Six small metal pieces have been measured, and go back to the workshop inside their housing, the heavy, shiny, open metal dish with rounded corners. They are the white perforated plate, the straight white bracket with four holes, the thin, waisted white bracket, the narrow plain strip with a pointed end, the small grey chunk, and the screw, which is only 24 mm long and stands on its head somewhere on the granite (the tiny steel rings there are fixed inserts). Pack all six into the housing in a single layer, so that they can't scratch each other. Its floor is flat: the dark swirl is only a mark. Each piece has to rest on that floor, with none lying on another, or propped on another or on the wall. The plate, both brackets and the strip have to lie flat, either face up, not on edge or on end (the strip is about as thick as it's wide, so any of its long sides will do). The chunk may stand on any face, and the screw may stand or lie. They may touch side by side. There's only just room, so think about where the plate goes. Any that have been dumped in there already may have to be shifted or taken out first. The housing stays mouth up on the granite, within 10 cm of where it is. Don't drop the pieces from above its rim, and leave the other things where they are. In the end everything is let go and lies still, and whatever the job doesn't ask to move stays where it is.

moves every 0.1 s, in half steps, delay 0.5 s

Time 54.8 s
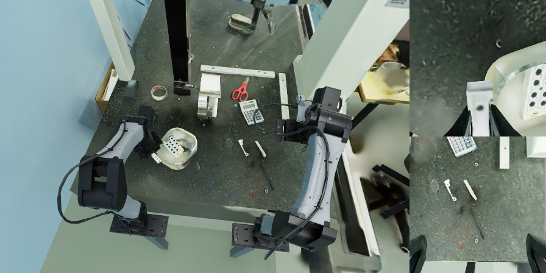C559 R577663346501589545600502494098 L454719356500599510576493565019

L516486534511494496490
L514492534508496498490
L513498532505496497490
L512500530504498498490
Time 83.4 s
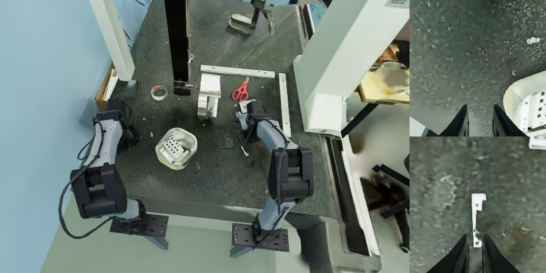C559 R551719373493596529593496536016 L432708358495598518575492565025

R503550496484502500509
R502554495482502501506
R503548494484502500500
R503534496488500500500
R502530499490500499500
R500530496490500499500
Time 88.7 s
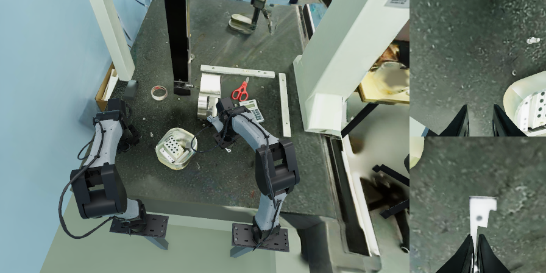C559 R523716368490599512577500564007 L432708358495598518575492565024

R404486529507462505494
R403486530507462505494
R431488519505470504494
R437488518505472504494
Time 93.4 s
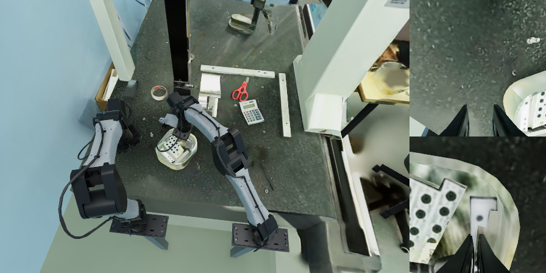C559 R482727382486599505535500594007 L432708358495598518575492565024

R509508495
R507506496
R507506496
R505504497
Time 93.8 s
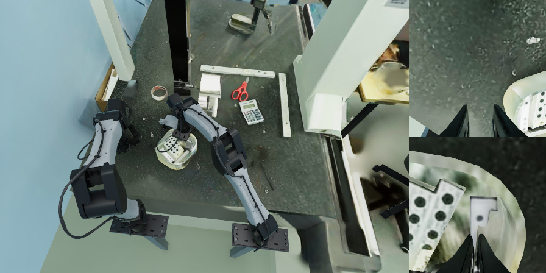C559 R482729382486599504535501594007 L432708358495598518575492565024

R504502500
hold
hold
R500500500502500499514
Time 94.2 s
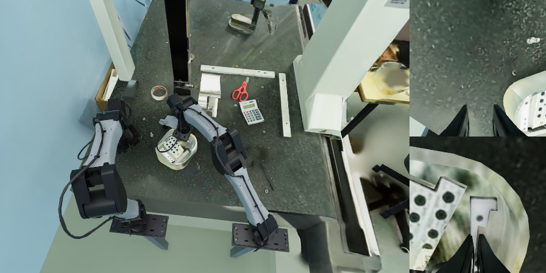C559 R482730382487599503534502594007 L432708358495598518575492565024

R500500500502500499506
hold
hold
hold
hold
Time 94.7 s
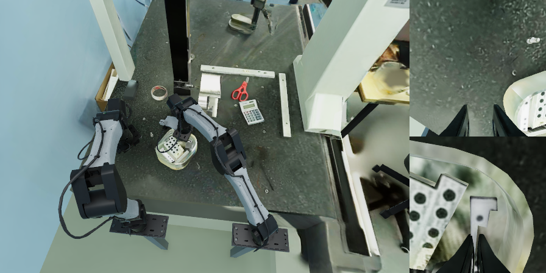C559 R482730381487599502534502594009 L432708358495598518575492565024

hold
R498486501503500501500
R495470503506500503500
R495460503507500505500
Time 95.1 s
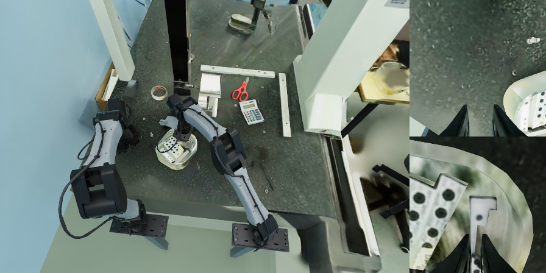C559 R483730382488599503534502594013 L432708358495598518575492565024

R495448503510500506500
R495430503514500508500
R495412503515500510500
R491418505515500510500
R491434505512500509500
R492456502508500507500
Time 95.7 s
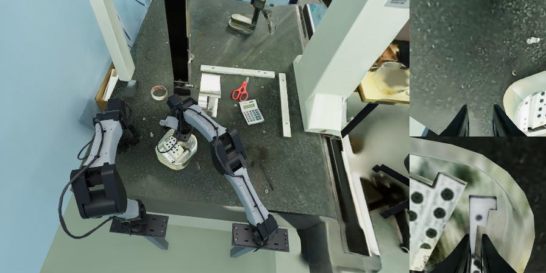C559 R483730381488599503534501594013 L432708358495598518575492565024

R494466501506500503500
R494466501505500504500
R494466501506500506500
R494466501506500506500
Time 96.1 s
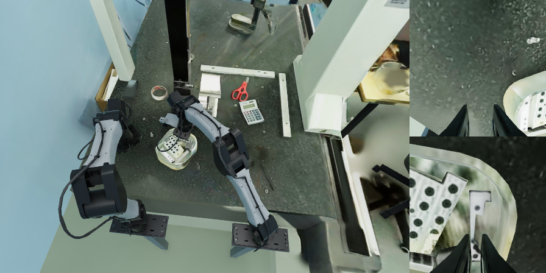C559 R483723382486599507534498594013 L432708358495598518575492565024

R494470501505500504500
R496482500
R495496498
R497504499
R497504499
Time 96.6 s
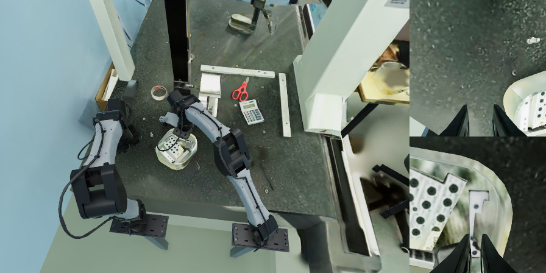C559 R483722382485599508534497594013 L432708358495598518575492565024

R500506500
R500508500
R502508499
R500508500
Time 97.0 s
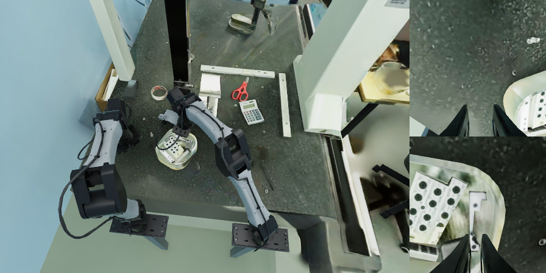C559 R482719382484598510534496594013 L432708358495598518575492565024

R500508500
R500508500
R500508500
R500508500
R516484491
R530458484499500498500
R540442481
R558436468503500496500
R577434465505500497500
R587444464507498496500
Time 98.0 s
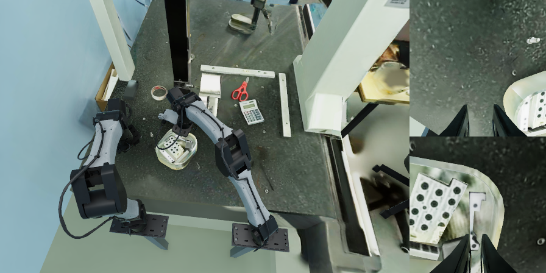C559 R482718382484598510534496594013 L432708358495598518575492565024

R586456474511498496500 L511506528499494498500
R583472477512498498500 L523512554500488496500
R582482476511496496500 L530514575500484496500
R583484477513496495500 L533514589504480495500
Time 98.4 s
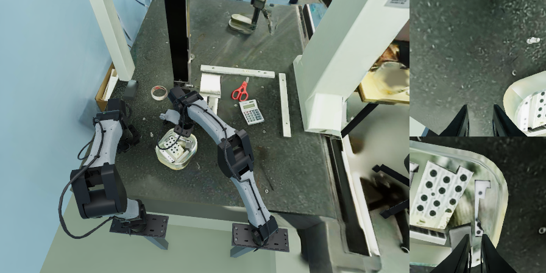C559 R488713376486599507535498594013 L432708358495598518575492565024

R583484477516496496500 L528512594506478494500
R583484477516496496500 L527514592507476496500
R585484476513496495500 L528514594506476494500
R582484478513496495500 L532512592506476494500
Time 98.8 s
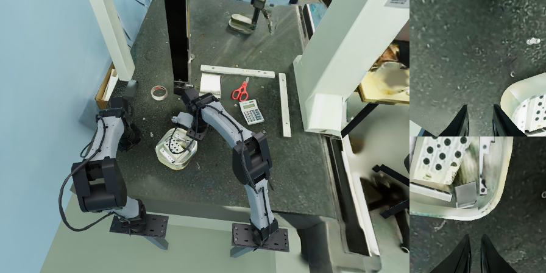C559 R501709370488599507536498593013 L435711362497599513573493568024

R579488477513496495500 L530508588506478494500
R559490484511494494500 L521504564506482494500
R550490487511494494500 L512506539503488496500
R544492489511494494500 L507506521501492497500
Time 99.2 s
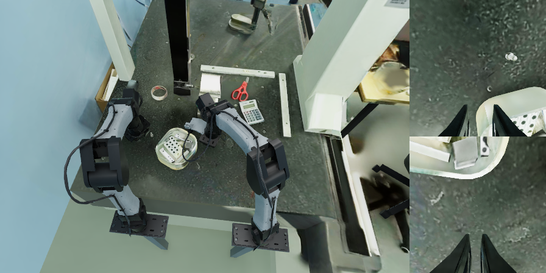C559 R514708364490599510536495593013 L440715375498599512567492574024

R548496483509496495500 L505508518
R545494487509496495500 L506510515497496499500
R538492491507496496500 L506508515
R532494492507496496500 L506506515
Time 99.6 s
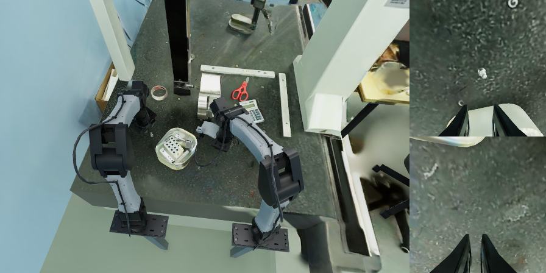C559 R523707361491599512536492593013 L444717386499599514561490579024

R529496491507496496500 L506506511
R528496489506496494500 L505506509
R529494491507498496500 L504506511497500499500
R527496492507498496500 L504506511
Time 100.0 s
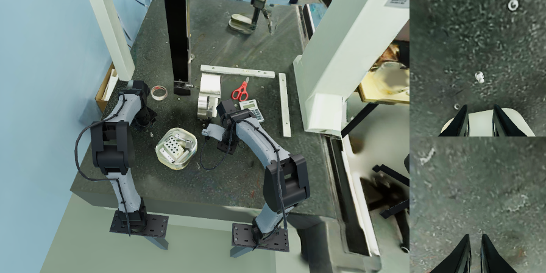C559 R529707358492599513535490593013 L444719387499599513559491580024

R524498494504498495500 L504504511
R518496495504498495500 L505502504
R514496497505498497500 L505500504
R514496497505498497500 L505500504
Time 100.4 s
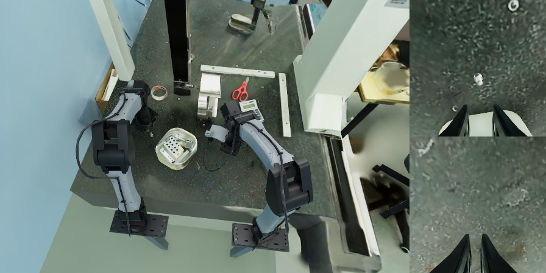C559 R531707357492599514535490593013 L444720388499599512559491580024

R512496498505498497500 L505500504
R512496498 L505500504
R511496499 L504502503
R507498501
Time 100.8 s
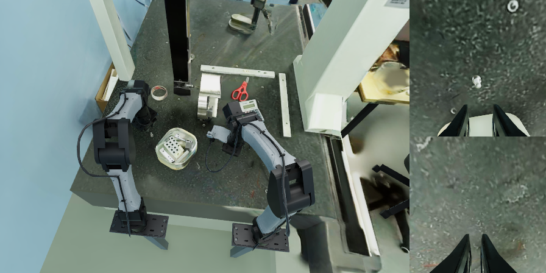C559 R532707357492599514535489593013 L444720389499599511559492580024

R504500500
hold
hold
hold
hold
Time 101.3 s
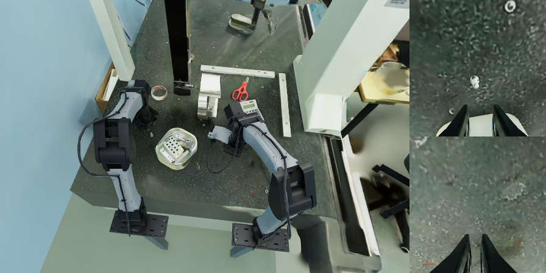C559 R534706356493598516534487593013 L444721389499599511559492580024

L500520500494500501500
L503538501489498501500
L502538499489500501500
L501538497489500501500
L497528499492500502500
L496524500494500501500
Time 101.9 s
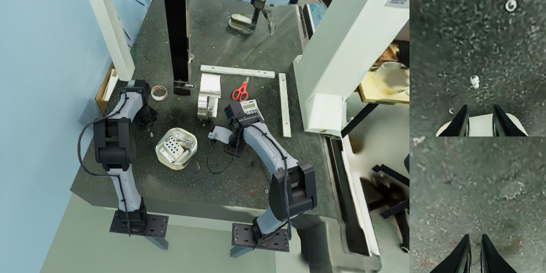C559 R534706356494598517534486593013 L444721389499599511559492580024

L497520499494500501500
L497518499
L497516499496500502500
L497518499496500500500
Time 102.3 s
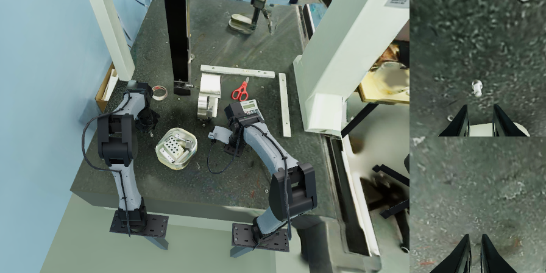C559 R534706356494598517534486593013 L445727389499600504559497581024

L496514502
L496514502496500502500
L496512502
L497508499
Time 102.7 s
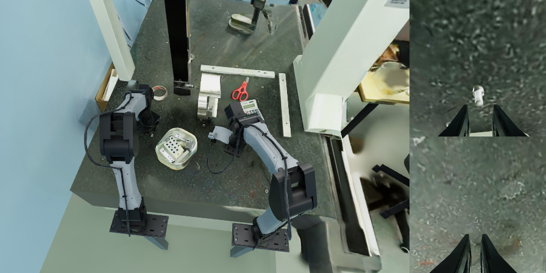C559 R534706356494598517534486593013 L445731389499600501559500581024

L497506499
L497502499
L496502500
L497502499
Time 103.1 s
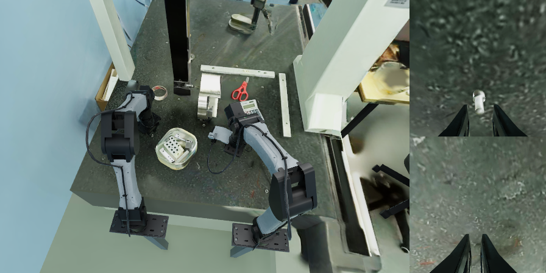C559 R534706356494598517534486593013 L445733389499600499559501581024

L497502499
L497502499
L497502499
hold
hold
hold
L497502499
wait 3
L499502498497500499476
L499502498497500499476
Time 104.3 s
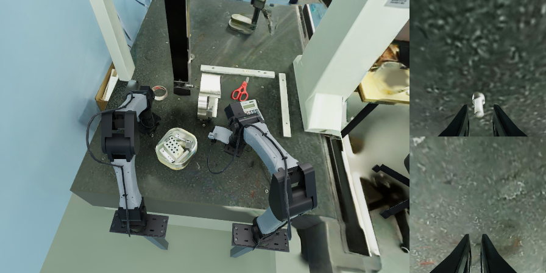C559 R534706356494598517534486593013 L445733389499600499559501581024

L499502498497500499492
L499502498497500499494
L500502500497500499494
L500502500499500498494
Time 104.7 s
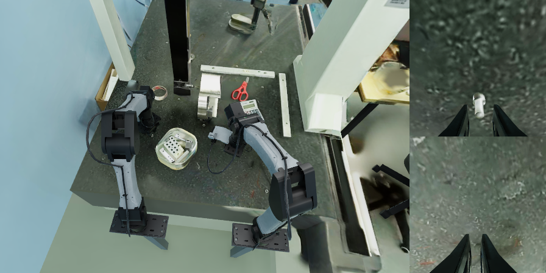C559 R534706356494598517534486593013 L444733389498600499559502581009

L502478499504500500494
L502452499509500500494
L522416490511492499494
L544380481511484496494
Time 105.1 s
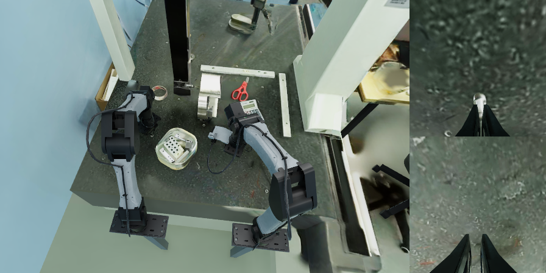C559 R534706356494598517534486593013 L444733389498600499559502581007

L567376477516476496494
L580390475518472495494
L582418467514468492494
L581450460510464490494
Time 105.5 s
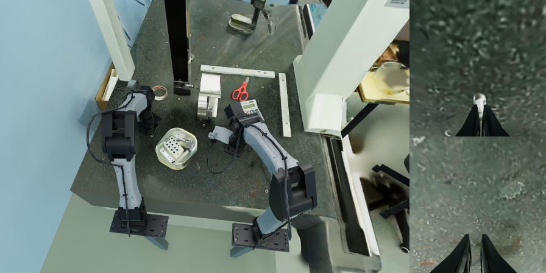C559 R534706356494598517534486593013 L445733388498600498558503581007

L578470455509462491494
L581476456509460488494
L557472478513468491494
L553470485515470490494
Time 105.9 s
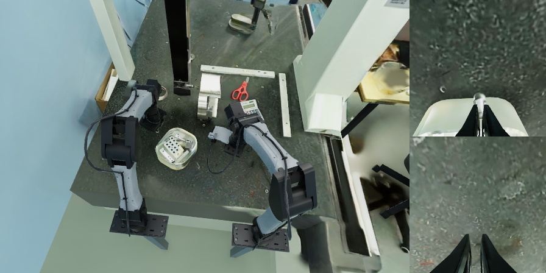C559 R534706356494598517534486593013 L457718386499600505551497586007

L551470488515470490494
L550472484515472490494
L550472484515476490494
L541472487513480491494
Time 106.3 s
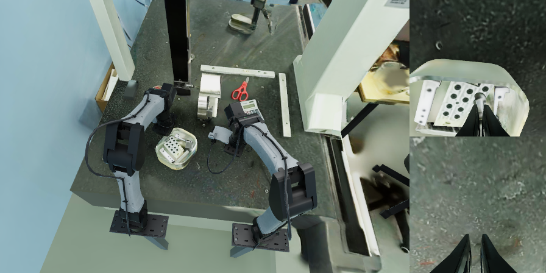C559 R534706356494598517534486593013 L469718378500600504538497592007

L528472494514482492494
L517480502511488494494
L509486504507492496494
L504490507505494497494
